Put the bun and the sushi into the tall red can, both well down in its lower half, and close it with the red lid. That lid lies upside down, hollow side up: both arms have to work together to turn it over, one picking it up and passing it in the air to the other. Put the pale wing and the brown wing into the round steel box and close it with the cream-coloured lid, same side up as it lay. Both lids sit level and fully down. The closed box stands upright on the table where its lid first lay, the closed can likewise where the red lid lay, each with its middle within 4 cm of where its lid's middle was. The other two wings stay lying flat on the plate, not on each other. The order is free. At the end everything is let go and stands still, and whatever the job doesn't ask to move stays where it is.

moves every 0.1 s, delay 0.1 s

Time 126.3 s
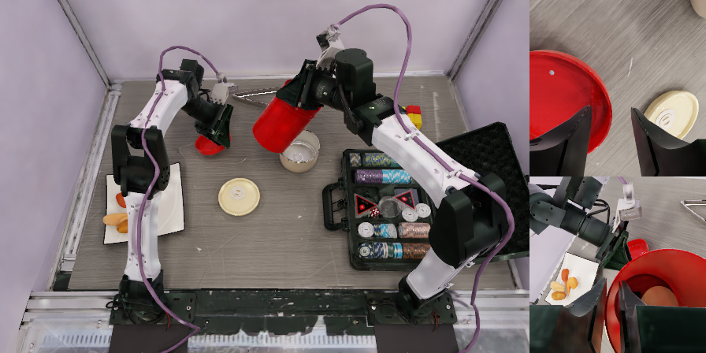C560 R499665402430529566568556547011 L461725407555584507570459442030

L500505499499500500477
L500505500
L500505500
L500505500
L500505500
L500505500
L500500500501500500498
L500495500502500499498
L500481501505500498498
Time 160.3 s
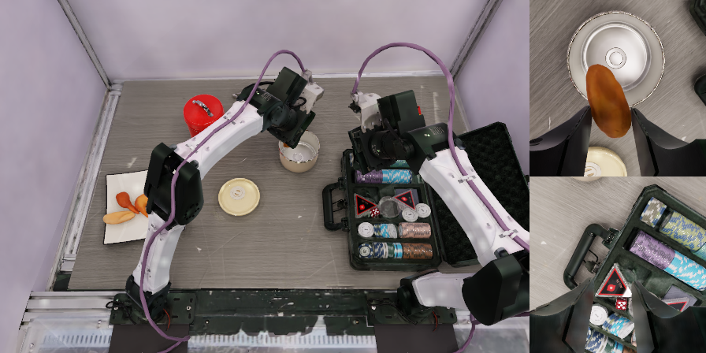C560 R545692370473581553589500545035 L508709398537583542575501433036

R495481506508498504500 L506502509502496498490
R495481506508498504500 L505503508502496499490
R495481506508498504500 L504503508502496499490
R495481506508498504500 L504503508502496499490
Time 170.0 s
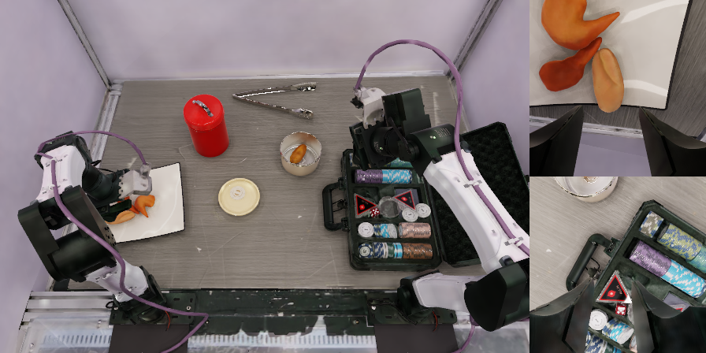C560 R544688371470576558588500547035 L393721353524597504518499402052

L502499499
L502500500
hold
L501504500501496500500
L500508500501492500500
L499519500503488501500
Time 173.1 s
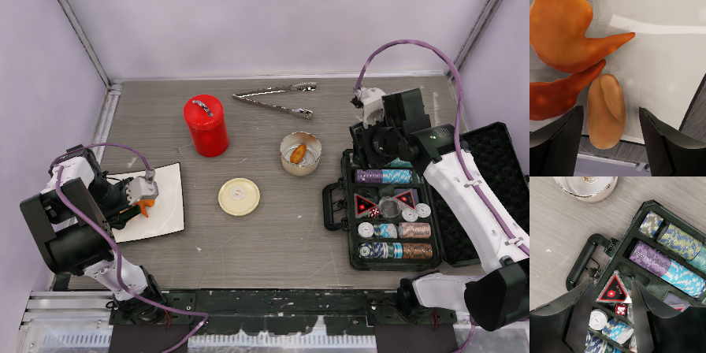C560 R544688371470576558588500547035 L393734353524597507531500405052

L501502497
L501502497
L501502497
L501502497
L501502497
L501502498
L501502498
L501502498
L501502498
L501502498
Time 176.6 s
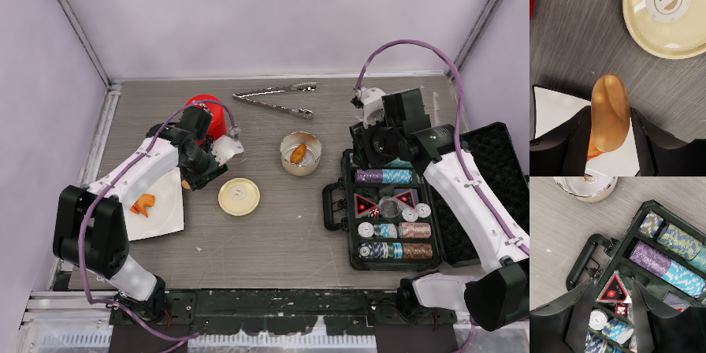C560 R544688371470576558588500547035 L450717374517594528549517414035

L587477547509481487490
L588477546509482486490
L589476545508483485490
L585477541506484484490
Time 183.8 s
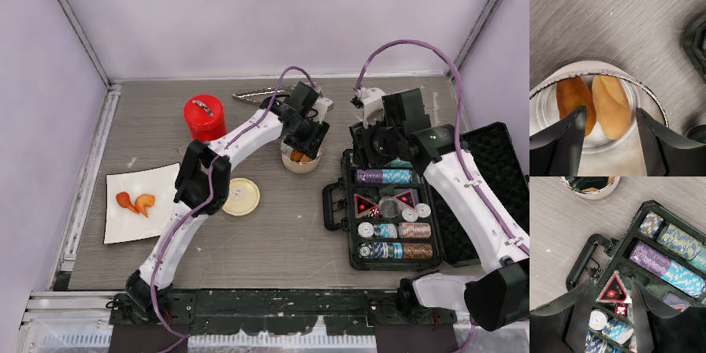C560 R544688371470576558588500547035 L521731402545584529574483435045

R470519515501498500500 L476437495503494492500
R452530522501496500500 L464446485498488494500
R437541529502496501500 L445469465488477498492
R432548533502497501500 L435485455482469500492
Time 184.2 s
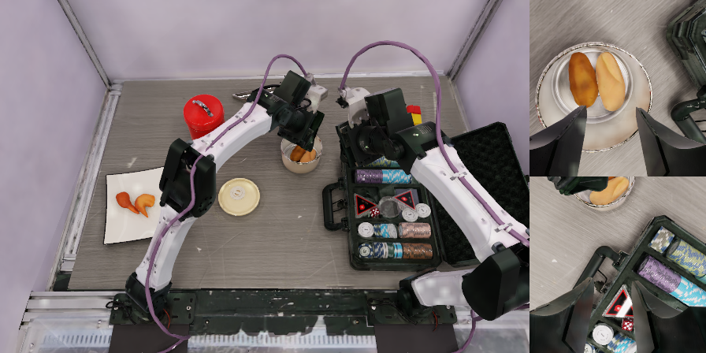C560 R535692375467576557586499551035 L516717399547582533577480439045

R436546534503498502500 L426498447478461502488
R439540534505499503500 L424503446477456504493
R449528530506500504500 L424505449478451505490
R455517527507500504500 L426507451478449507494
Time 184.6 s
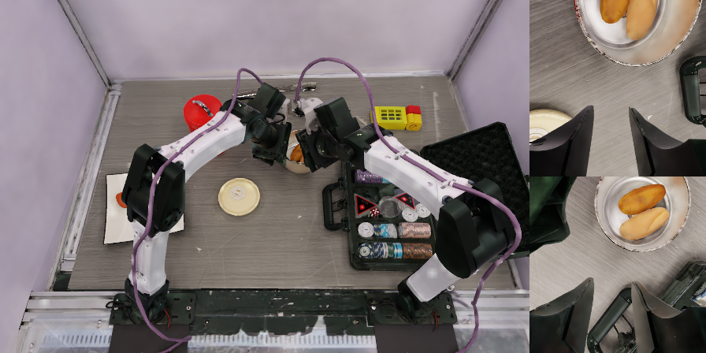C560 R516708383465577553583500556035 L497717383534590529592474472031

R465505523507500504500 L429509455479448509493
R472499520506500504500 L431511457479447510500
R481497514505501504500 L436513462481449511500
R486498509503501502500 L441513464483451512500
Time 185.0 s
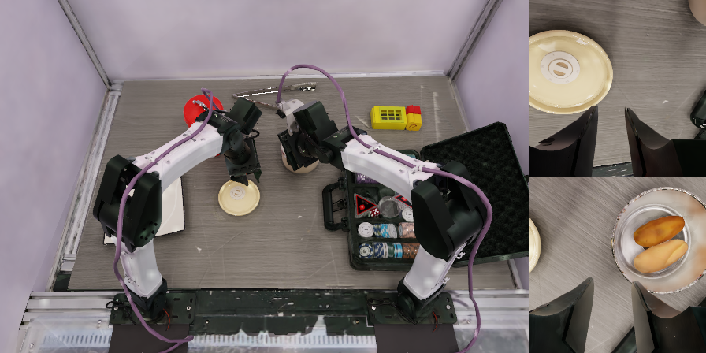C560 R506713388462575555582500557035 L479720372514596523596481521024

R491499505 L450511470486457512500
R492498504 L457508474489463512500
R494499503 L464505478491472510500
R495499502 L469503481493478509500
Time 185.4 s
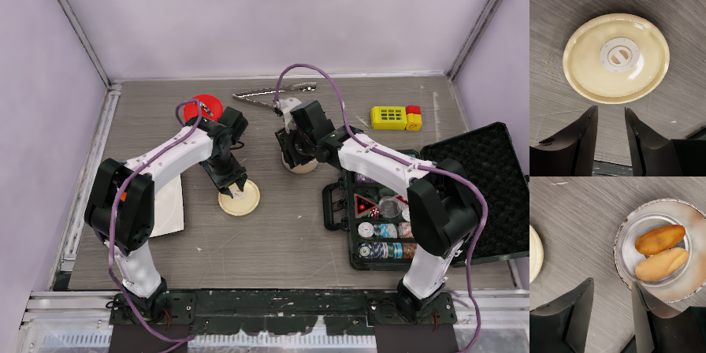C560 R505713389462574556583500556035 L468723367499599514581493558024

R495499502 L474502483494485507500
R495499502 L478501484495489506500
R495499502 L480500485496493505500
R495500502 L481499485496495505500
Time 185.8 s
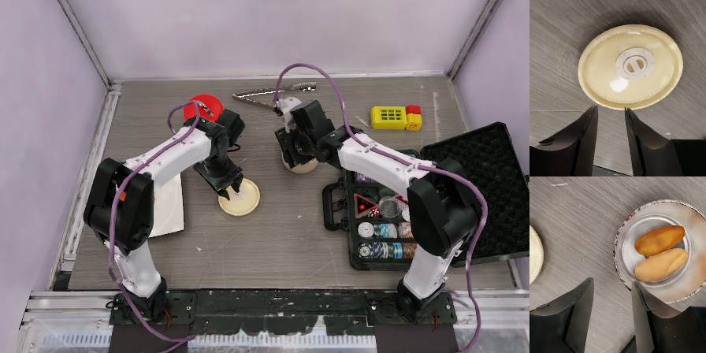C560 R505713390462574556583500556035 L466724366494599512573496568024

R495499502 L482499486496496505500
R495500501 L483498486496497504500
R495500501 L483498487496497504500
R495500502 L483498487497497504500
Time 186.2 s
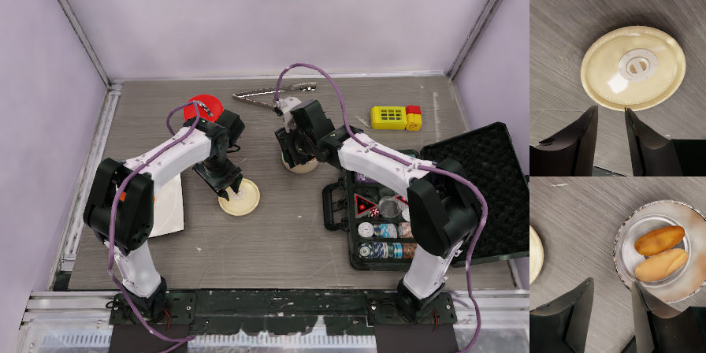C560 R505713390462573556583500556035 L465724366493599511572497569024

R495500501 L483498487497497504500
R495500501 L484498487497497504500
R495500501 L484499487496498504500
R495500501 L484499487496498504500
R495500501 L483499487496498504500
R495500501 L484499487496498504500
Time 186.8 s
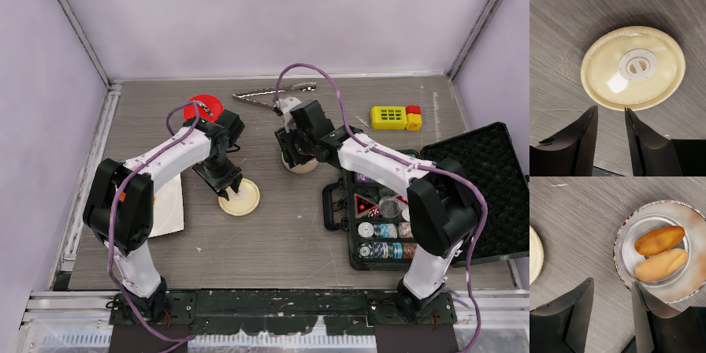C560 R504713390462573556583500556035 L465724366493599511572497570024

R497499502 L484499487496498504500
R499499502 L484499487496498504500
R500498502 L484499487496498504500
L484499487496498504500
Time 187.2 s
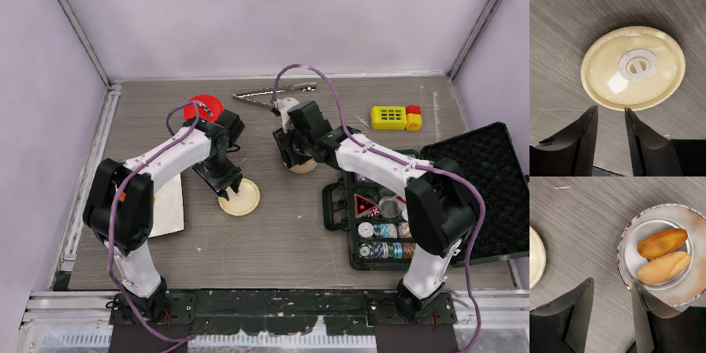C560 R503713390462573557583499556035 L465724366493599511572497570024

L485499488497498504500
L489499491498499503500
L494500495
L498501498
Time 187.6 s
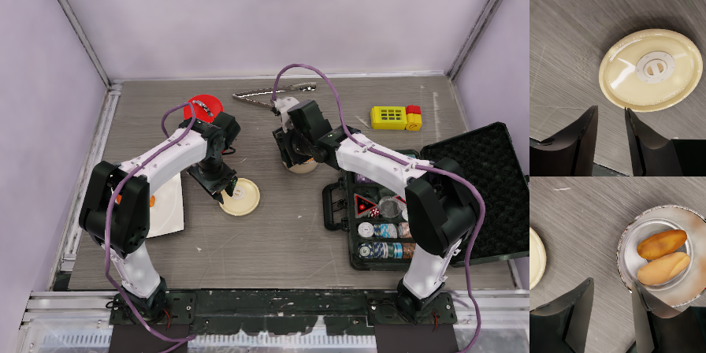C560 R503713390462573557583499556035 L462724363490599509571501571024

L498501498
L498501498
L499501498
L499501498
L499501499
R500504503 L498504498
R499507505 L497507497
R497515510 L496515496
R496521515501501501500 L496520498
R495523515 L498522501
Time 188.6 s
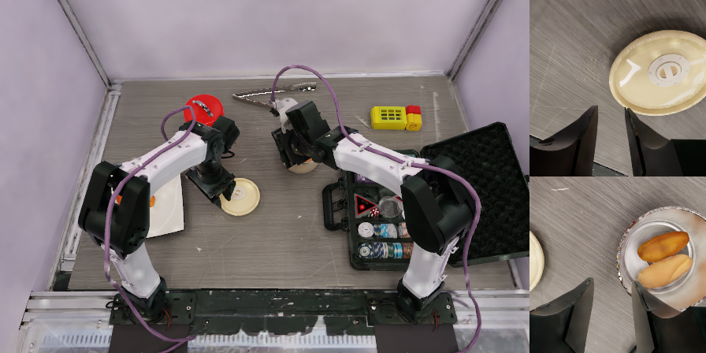C560 R502716391462574556583499556035 L460726360488599506571504571024

R495522513 L500522505
R497518510 L502519508503500498500
R499516508 L503518508503500498500
R501516505 L503516507
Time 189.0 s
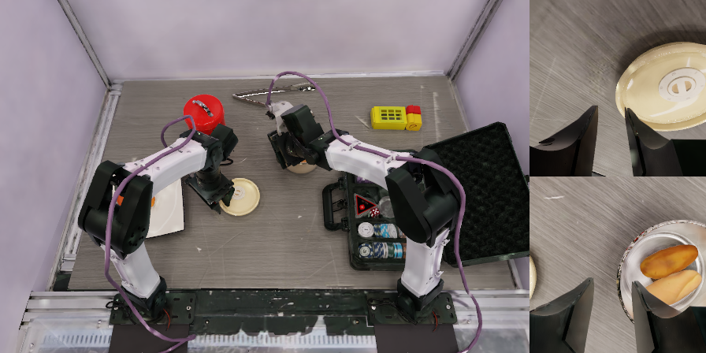C560 R500721395462572557583499556035 L459731360488599506570504571024

R502516503 L502516505
R504516501 L502514504
R505515500 L502513503
R506513498 L501512502
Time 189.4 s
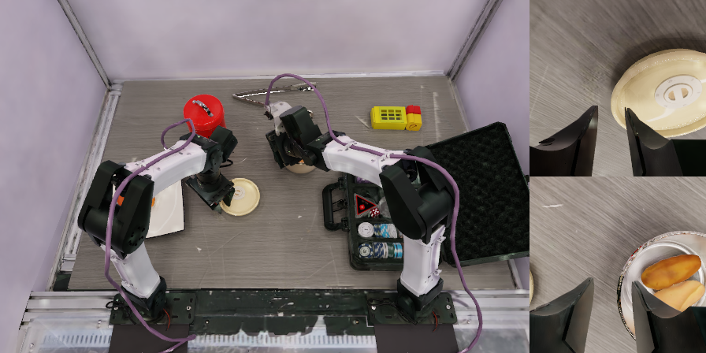C560 R498723396461571558583500556035 L459733360489599508570501571024

R506512498 L501512501
R507511497 L501512500
R507512497498500498500 L501511500
R508512496497500498500 L501510500
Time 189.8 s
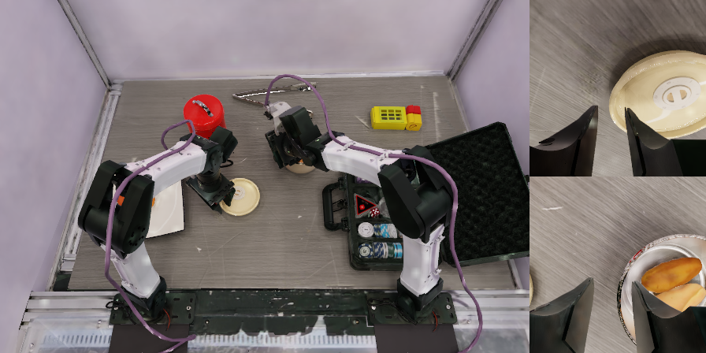C560 R498724397461571559583500556035 L460734361490599509570501572024

R508512496497500498500 L500510500
R507511496 L500510500
R508510496 L500510500
R507510496 L501510500
R507510496 L501510500
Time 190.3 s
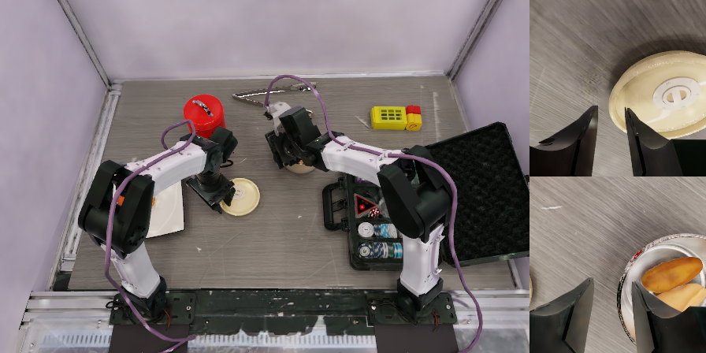C560 R498724397461571559583500556035 L460734361490599509570500572024

R507510496 L501509500
R507510496 L500507500
R507510496 L501506500
R507510496 L500505500
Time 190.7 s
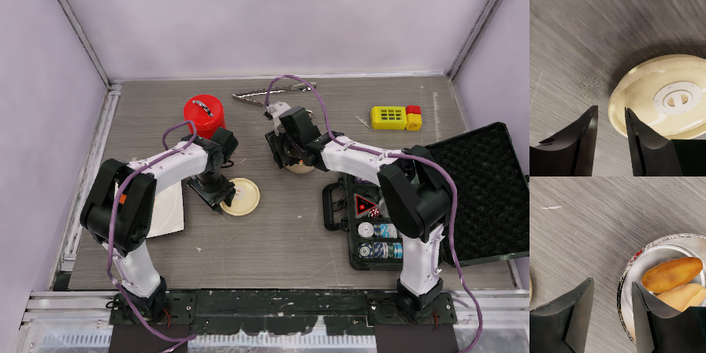C560 R498724397461571559583500556035 L460735361490599509570501571024

R507509496 L500504500
R506507497 L500503500
R503504498 L500503500
R501502499 L500503500
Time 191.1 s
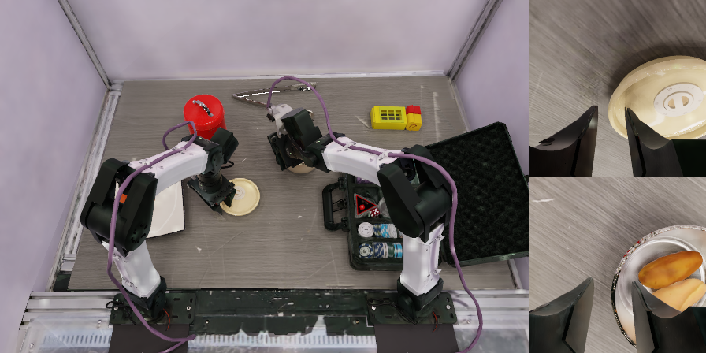C560 R500726396462572558583499555035 L460736361489599508570501572024

R501502498 L500503500
R501502498 L501503500
R501501498 L501503500
R501501498 L501502500
hold
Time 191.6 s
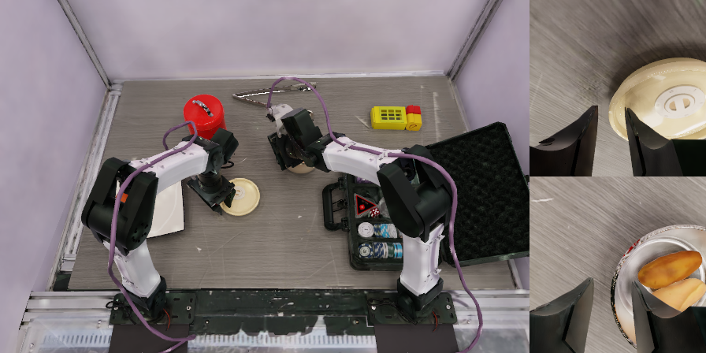C560 R500726396462572558583499555035 L460736361489599508570502572024

hold
R500501498
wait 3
R500500499500500500465 L501501500499501500476
R500500499500500500465 L501501500499501500476
R500500499500500500477 L500501499499501501485
R500501498 L498502497499500501492
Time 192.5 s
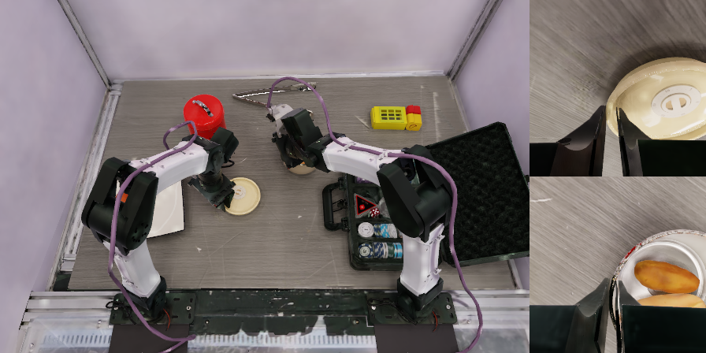C560 R500726397462572558583499555005 L460736362491599509570500571009

R500501498 L498502497499500501492
R500501498 L498502497498500501492
R500501498 L498501496
R500500498 L498501496
R500495498 L498494496
R500489498 L498488497
R498478497 L496474497
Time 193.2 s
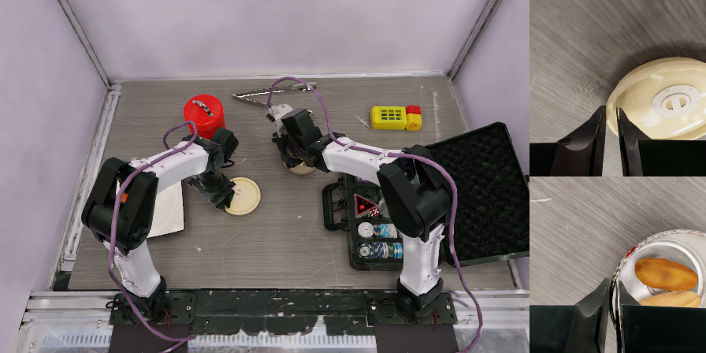C560 R500726397463572558583499555005 L460736362491599509570500571009

R497466496499499500496 L495460497
R488460487499496500496 L484451498
R478454481501493501496 L473446498
R458456467503488503496 L452450493
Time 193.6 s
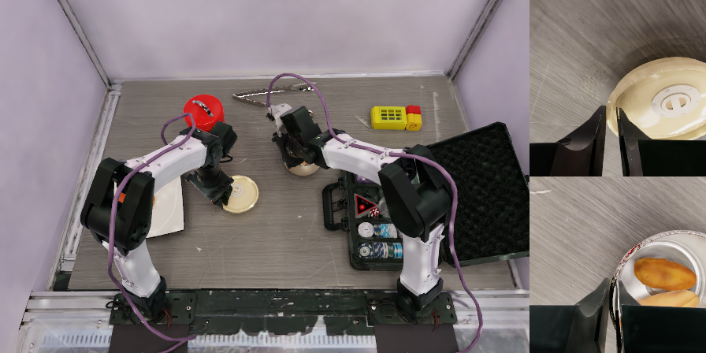C560 R501726395465576554583498556005 L458730362489599506570503572009

R439457455505483505496 L438456490
R426462446506480507496 L431463487
R422466444506479507496 L429471483500505499492
R424469447506480508496 L437478480498506500492
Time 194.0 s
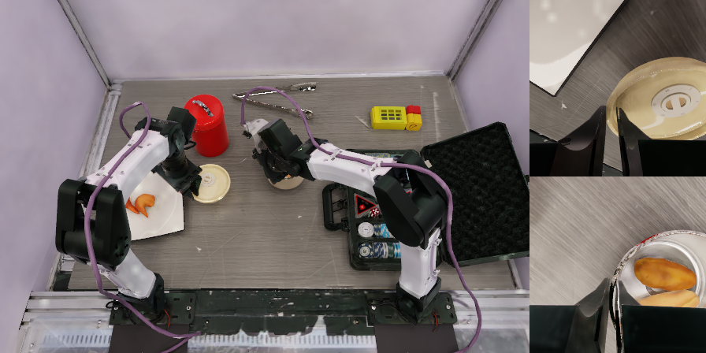C560 R486724379458578546572498569004 L439719363489599509566501575009

R426473451506481508496 L445481481498508499492
R435482460505484507496 L459483485499508499492
R444493467503487506496 L469484487500508499492
R460500481503491505496 L481484491501507499492
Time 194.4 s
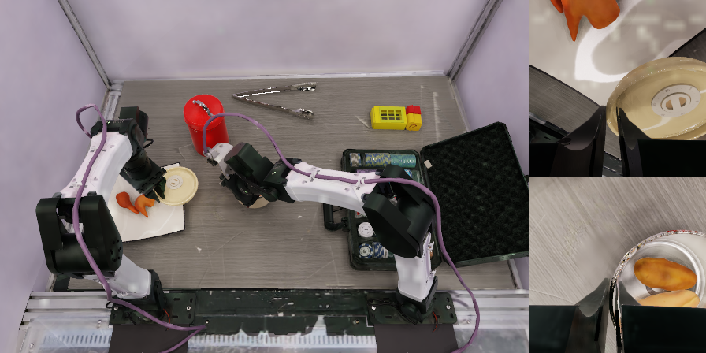C560 R468722362447576537557499582004 L420716359489599506566503575009

R470499493503495506496 L489484494502506499492
R476494502504497508496 L495485496503504499492
R481498502503498507496 L498485499504503499492
R483500500503498506496 L500485500504502499492
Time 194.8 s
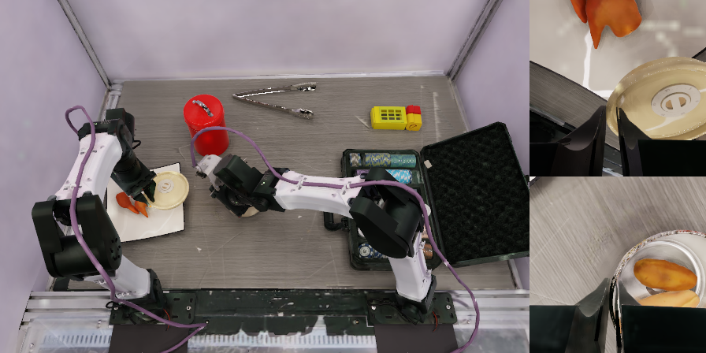C560 R462726358445576535553499585004 L415715357489599504569505572009

R487503499502498504496 L501486501504501498492
R489504497501498503496 L502486501504501498492
R491505496 L502486501504500499492
R492506495 L502486501504500499492
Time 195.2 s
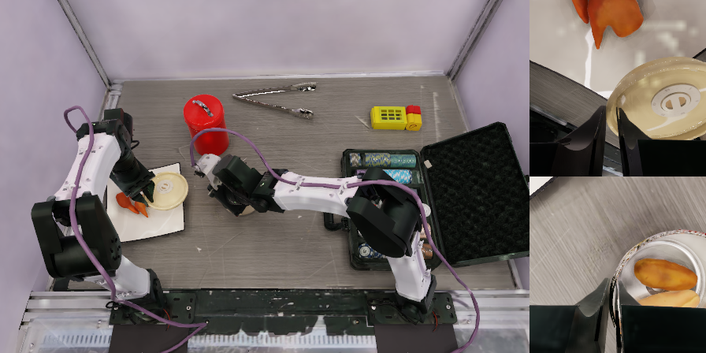C560 R460726360443573537553498585004 L415715356489599504570505571009

R493507495 L502486502504500499492
R493507494500499501519 L502486502505500499492
R493507494499499501519 L502486502505500499492
R494506494499499501517 L502486502505500499492
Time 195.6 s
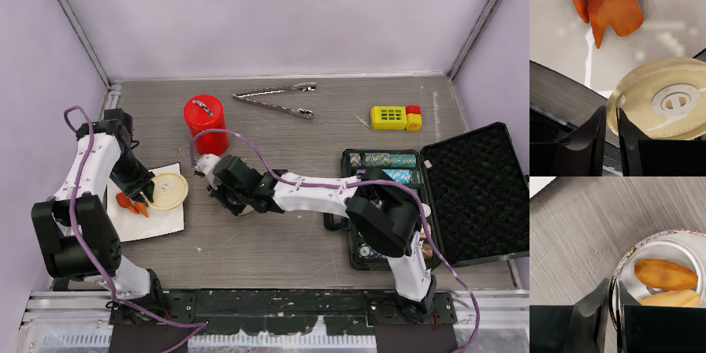C560 R460727360443573537552498585013 L415715356489599504570505571009

R493501495 L502486502504500499492
R492497495500499503500 L502486501504500499492
R491496496501498503500 L502487502504500499492
R491492496501499504500 L502488502504500499492
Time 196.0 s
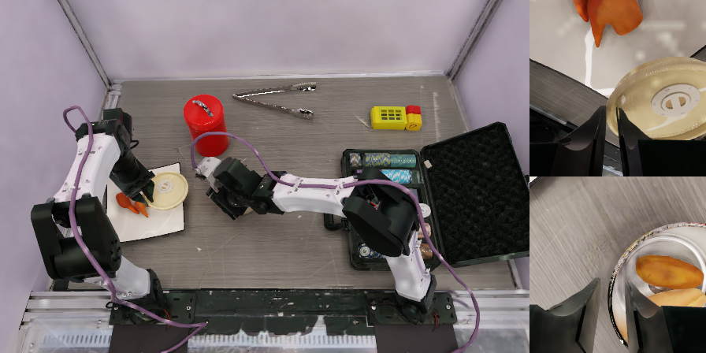C560 R461729359444574536553498585022 L415714356490599505570504571009

R490489496501498504500 L501489503504500499492
R490479496502498506500 L501489503504500500492
R490468497504498508500 L501489503503500500492
R490452498505499511500 L501490503503500500492
R491437500507499514500 L501490503503500500492
R498422509509501516500 L506487502
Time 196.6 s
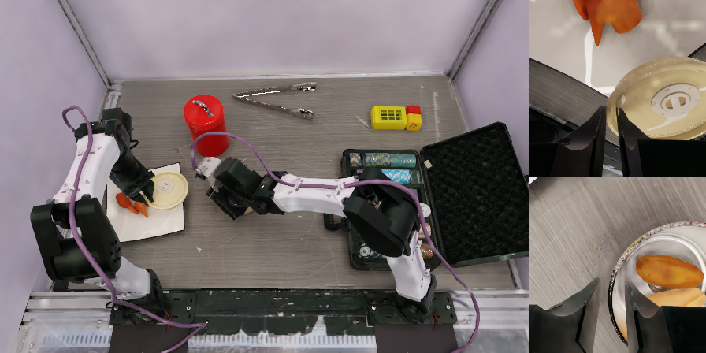C560 R461727359443573537553498585022 L415714356490599505570503571009

R508416518509504517500 L512484502
R527421529508507514509 L532477500501500501492
R544430538506510510509 L550471499499500501492
R563441538503512504512 L569473496498499503492
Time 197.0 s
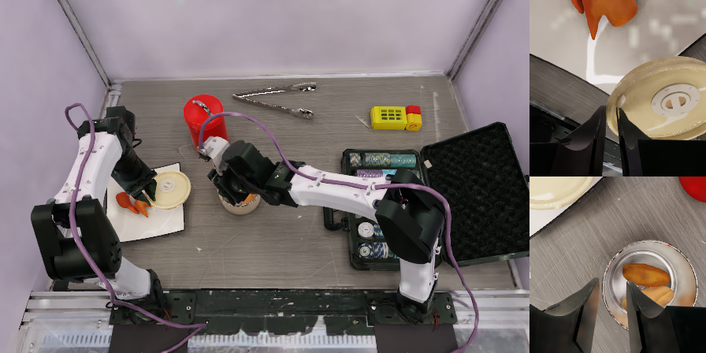C560 R464708364436562544556499583028 L419712356490599505572504570009

R573449532501511500506 L574479492496496505492
R580459517498509495507 L566494489494493507492
R584467506496507493500 L556504489494491508492
R582476493493505491500 L538507492496490507492
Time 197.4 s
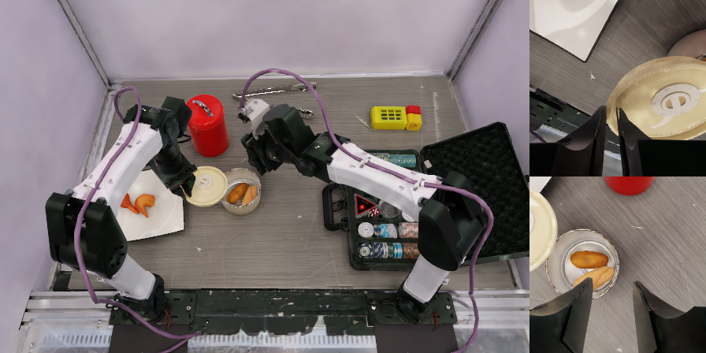C560 R486694378443561555569499573038 L443707355488599503576507565009

R579484484491503490500 L527505495499491507492
R566490477490501490500 L516501499501492505492
R555495474490500491500 L510499501502494504492
R539497474491498493500 L504498501501496504492
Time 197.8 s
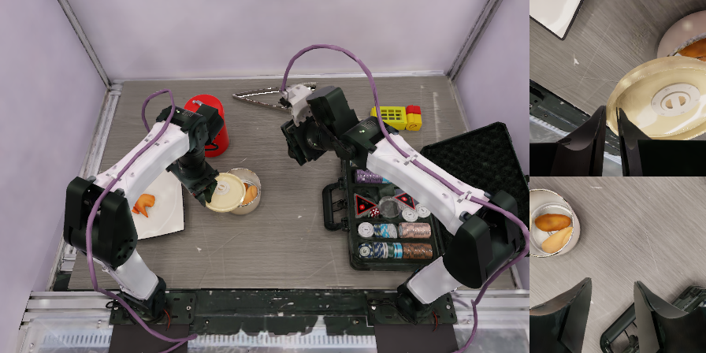C560 R509689377453569555574498567039 L452710353484599499572512568009

R529497477493498495500 L502497501501497503492
R519496482495497497500 L501496501501498503492
R513494486497497499500 L501496500501499503492
R507493489 L501496500501499503492
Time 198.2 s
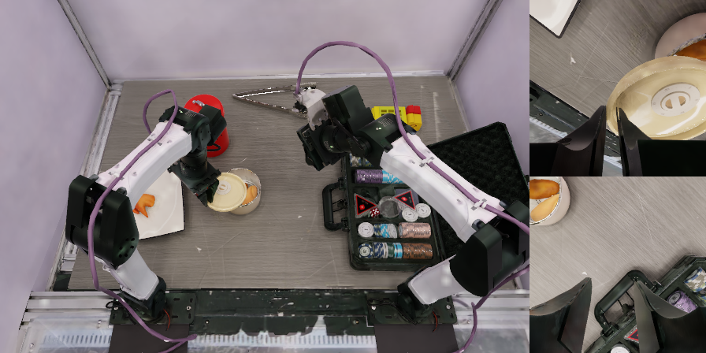C560 R517690373457576550575499566039 L453710354483599499570513570009

R504492491 L501496500
R502491493 L500495500
R502490494 L500496500
R502490494 L500496500
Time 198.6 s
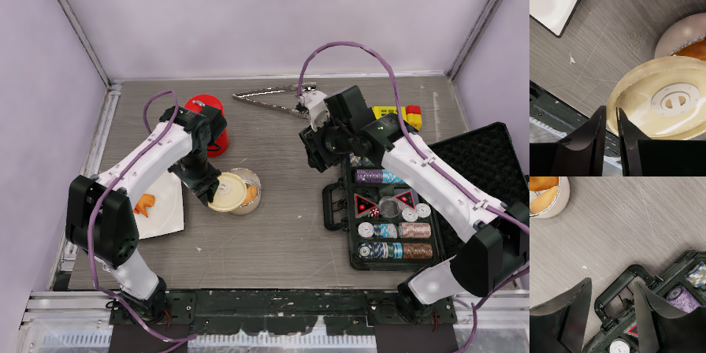C560 R518690372458577547574500567039 L453710354483599499570513570009

R502490495 L500496500
R502490495 L500496500
R502490495 L500496500
R502490495 L500496500
R502490495 L500496500
R501490496 L500496499
R501493496 L500498499
R501494497 L499499499
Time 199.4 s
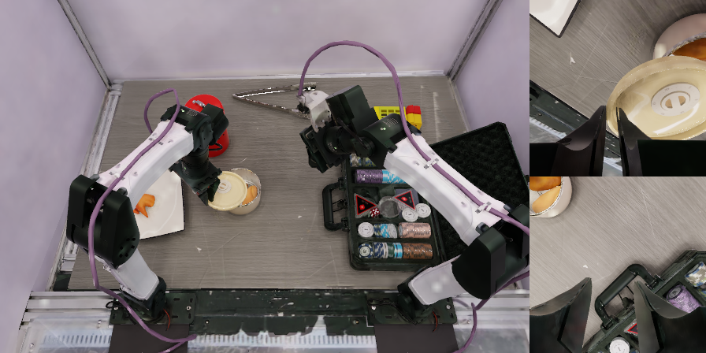C560 R518689371457577548574500567039 L453710354482598500570513570009

R501494497
R501494497
R501494497
R501494497
R501494498
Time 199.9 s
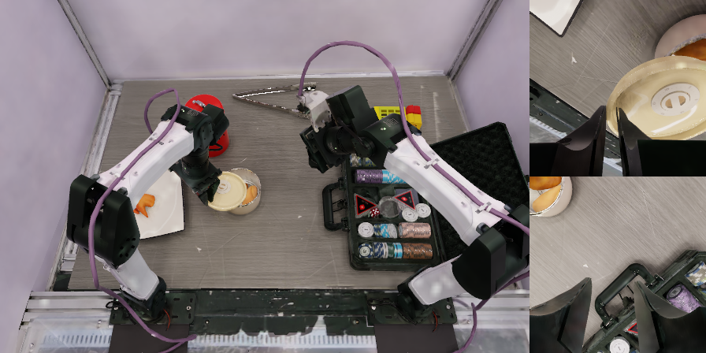C560 R519689371457577547574500568039 L453709354481598499569514571009

R500495499
R500498500
hold
hold
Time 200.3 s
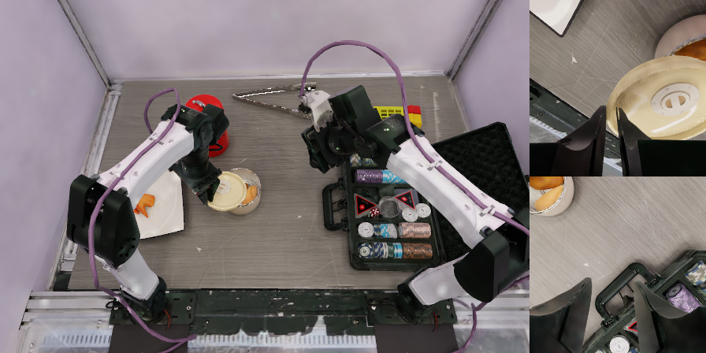C560 R519688370456576547573500568039 L453709354481598499569514571009

L501502501
L502504502
L506511506
L509516510
L511520514
L512521517
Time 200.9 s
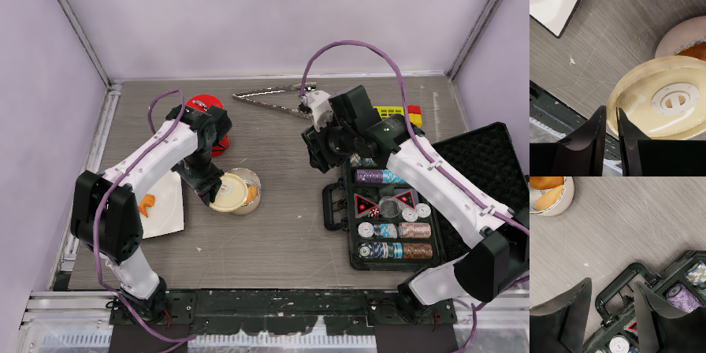C560 R519688370456576547573500568039 L454712354480598497569516570009

L512517517503500498492
L513513516503500498492
L513507515503500498492
L513506515503500498492
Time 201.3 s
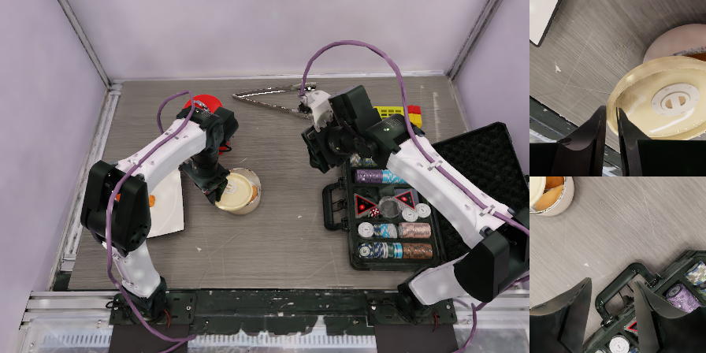C560 R519688370456576547573500568039 L457717358480598497569516570009

L512505513
L511505512
L511505512
L511505511
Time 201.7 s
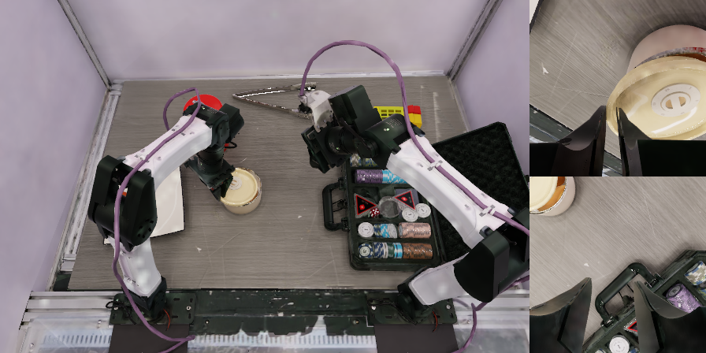C560 R519688370456576547573500568039 L459717361480598499570515570009

L510504510
L509504509
L508504508502499497492
L507505507502499496492
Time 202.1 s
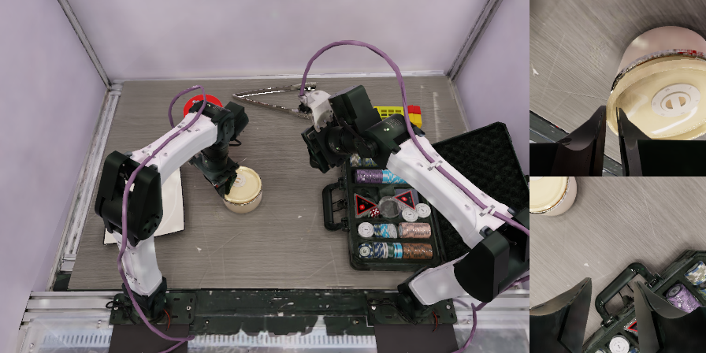C560 R519688370456576547573500568039 L462718363480598499570515570009

L507506506502499495492
L507507507503499495492
L508509506503500494492
L507510505503500493492
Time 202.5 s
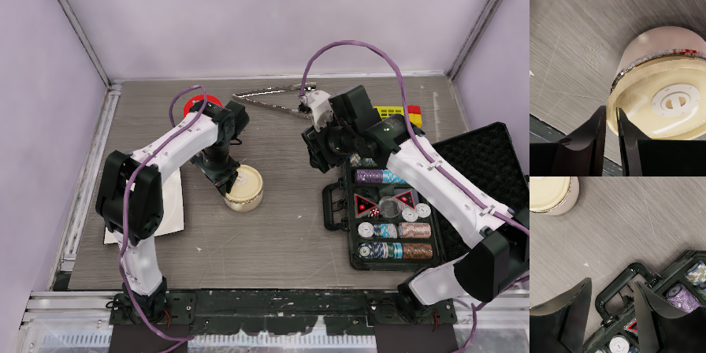C560 R519688370456576547573500568039 L463719365481598501570513571009

L506511502503500493492
L505511501504500492492
L503509499504500492492
L501509498504500492492
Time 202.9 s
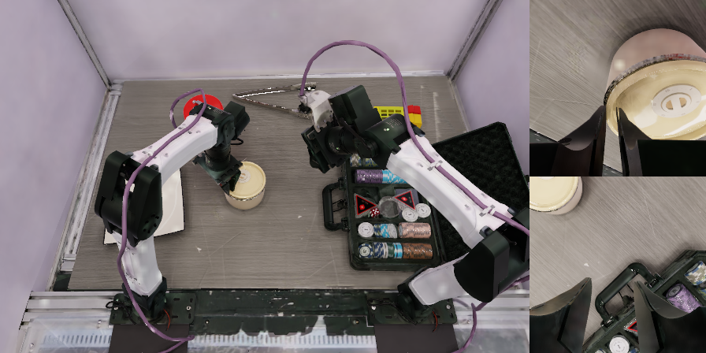C560 R519688370456576547573500568039 L465721367485599505570507571009

L499507497504500493492
L498507495503500493492
L497505495502500494492
L496504495501500495492
